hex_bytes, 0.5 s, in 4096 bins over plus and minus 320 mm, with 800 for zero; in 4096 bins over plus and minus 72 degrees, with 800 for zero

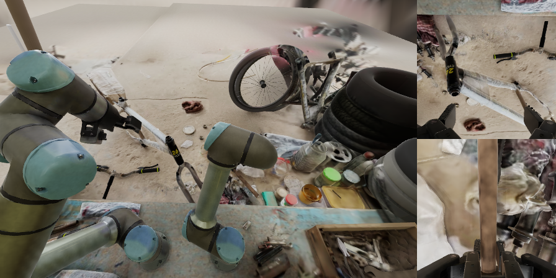R 213 1015 617, -3 99 -12, -82 -9 -57, 22. L -286 407 402, 0 89 45, -100 -1 3, 87. Camera 1088, 2 74 67, 100 -3 0

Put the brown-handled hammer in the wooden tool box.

80A7F97B8802802809FFF800800800800800800012
